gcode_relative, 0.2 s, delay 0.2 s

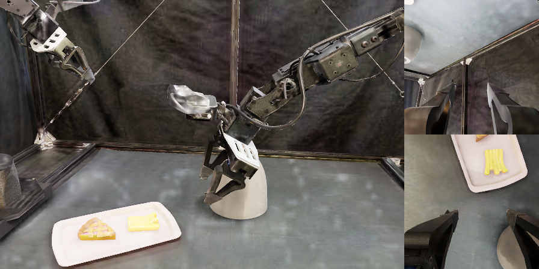R -8 24 111, 1 56 -83, 96 22 17, 62. L 162 311 270, 50 -49 -71, 71 71 0, 39. Camera -573 -47 392, 94 13 -31, 14 -99 0

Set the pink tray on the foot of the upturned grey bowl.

T1 G91 G1 X-12.4 Y23.2 Z-7.7 A-4.3 B-3.2 C3.0 S62.8
T2 G91 G1 X0.0 Y0.0 Z0.0 A0.0 B0.0 C0.0 S39.9
